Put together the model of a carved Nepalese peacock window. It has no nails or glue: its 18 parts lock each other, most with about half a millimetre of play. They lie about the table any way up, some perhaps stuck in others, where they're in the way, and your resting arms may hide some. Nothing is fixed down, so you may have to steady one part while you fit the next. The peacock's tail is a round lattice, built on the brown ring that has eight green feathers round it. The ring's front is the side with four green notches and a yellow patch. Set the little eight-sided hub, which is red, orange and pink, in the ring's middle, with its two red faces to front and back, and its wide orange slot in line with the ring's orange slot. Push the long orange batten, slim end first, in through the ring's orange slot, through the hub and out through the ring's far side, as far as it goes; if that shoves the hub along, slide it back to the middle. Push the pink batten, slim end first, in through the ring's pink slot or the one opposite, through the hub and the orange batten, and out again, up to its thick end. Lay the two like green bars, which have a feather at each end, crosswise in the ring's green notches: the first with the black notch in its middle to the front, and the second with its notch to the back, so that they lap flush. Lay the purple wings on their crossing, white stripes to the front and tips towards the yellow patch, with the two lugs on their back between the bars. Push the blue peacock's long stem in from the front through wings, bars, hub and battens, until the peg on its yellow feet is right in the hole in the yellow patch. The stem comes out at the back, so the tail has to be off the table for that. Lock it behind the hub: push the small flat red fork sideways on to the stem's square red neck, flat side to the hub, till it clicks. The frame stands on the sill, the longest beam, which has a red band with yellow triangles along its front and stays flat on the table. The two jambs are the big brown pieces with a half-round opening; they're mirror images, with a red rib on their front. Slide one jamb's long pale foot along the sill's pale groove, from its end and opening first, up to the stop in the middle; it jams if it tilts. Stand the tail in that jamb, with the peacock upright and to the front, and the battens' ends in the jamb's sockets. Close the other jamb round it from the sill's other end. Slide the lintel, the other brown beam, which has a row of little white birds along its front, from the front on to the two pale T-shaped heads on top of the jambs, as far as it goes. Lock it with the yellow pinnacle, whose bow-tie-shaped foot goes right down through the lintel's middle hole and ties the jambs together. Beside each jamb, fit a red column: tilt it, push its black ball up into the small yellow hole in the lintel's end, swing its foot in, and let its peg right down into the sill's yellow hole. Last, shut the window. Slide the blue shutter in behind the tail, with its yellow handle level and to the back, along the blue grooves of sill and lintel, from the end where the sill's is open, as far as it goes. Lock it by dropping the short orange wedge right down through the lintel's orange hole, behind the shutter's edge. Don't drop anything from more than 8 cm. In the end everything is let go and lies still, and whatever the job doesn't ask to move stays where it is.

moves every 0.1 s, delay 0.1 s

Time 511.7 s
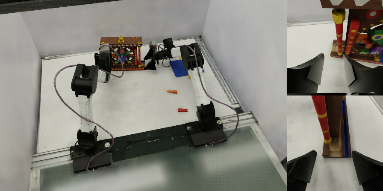C551 R499777538403525496496500600084 L436756524482527595598510516046

R494518507 L513534471464535512500
R496517507 L516525470468535509500
R496517507 L518516469473534505500
R496516507 L519511468475533503500
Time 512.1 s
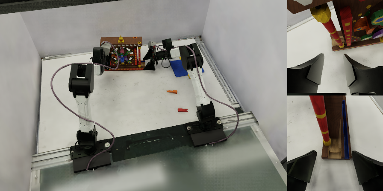C551 R498778538403525496496500600084 L435759524505549587595524482046

R497515506 L518509465477533501500
R499508504 L519507463478533499500
R500500505 L519505461480532497500
R500497504 L520505458481532495500
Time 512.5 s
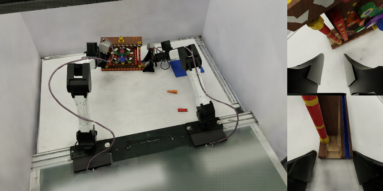C551 R497783539404526497497502600084 L435756523521556580588524460046

R500497503 L521503456482532493500
L523501454482533491500
L524494451484534487500
L525490448486536483500
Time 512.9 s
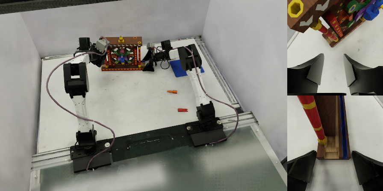C551 R497782540404526498498501600084 L434749520542559569574521436046

L527486443487536479500
L529481439488536476500
L531483442488530477500
L533486446488524478500
